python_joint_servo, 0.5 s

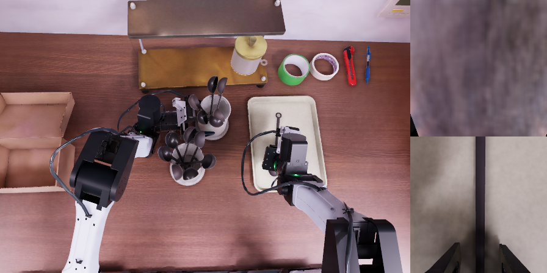R joints 0 99 36 7 6 8, 364 -262 17, 56 -9 -82, -16 -99 0, 32. L joints -18 149 78 61 67 9, 451 -55 49, 9 -99 -6, -100 -9 0, 84. Camera 150 2 864, 29 -5 -96, -1 -100 5
right.servo_j([-0.005, 1.723, 0.636, 0.118, 0.099, 0.132])
right.gripper.move(0.032)
left.servo_j([-0.319, 2.601, 1.367, 1.065, 1.175, 0.158])
left.gripper.move(0.084)

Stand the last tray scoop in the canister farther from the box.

right.servo_j([-0.003, 1.725, 0.636, 0.119, 0.098, 0.133])
right.gripper.move(0.000)
left.servo_j([-0.326, 2.600, 1.357, 1.077, 1.168, 0.155])
left.gripper.move(0.070)
